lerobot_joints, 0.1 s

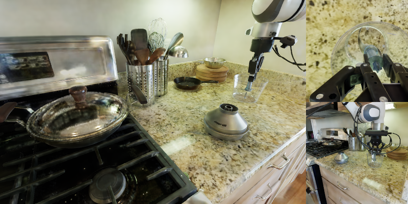R joints -5 16 -14 -115 5 131 -40, 562 -187 106, -2 1 -100, -30 96 1, 27. Camera 205 504 323, 79 -42 -46, -47 -88 -1
{"j1.pos": -5.1, "j2.pos": 16.2, "j3.pos": -13.9, "j4.pos": -115.5, "j5.pos": 5.3, "j6.pos": 130.6, "j7.pos": -40.0, "grip.pos": 31}

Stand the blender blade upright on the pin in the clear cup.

{"j1.pos": -5.2, "j2.pos": 16.8, "j3.pos": -13.7, "j4.pos": -115.7, "j5.pos": 5.6, "j6.pos": 132.7, "j7.pos": -40.5, "grip.pos": 0}
